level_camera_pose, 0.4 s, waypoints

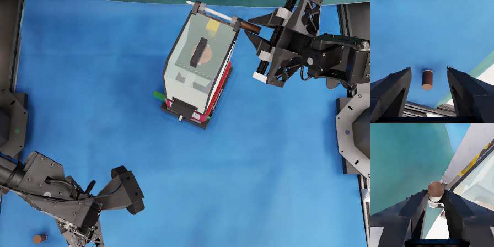R 128 527 295, -53 61 59, -33 49 -80, 13. L -216 702 -45, -29 95 -11, 47 5 -88, 34. Camera 790, 1 97 22, 100 -1 0
R532632324447561559467549420013 L446676239471595489547505412034

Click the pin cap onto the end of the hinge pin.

R532632324447561559467549420000 L429679232457588479546501411036
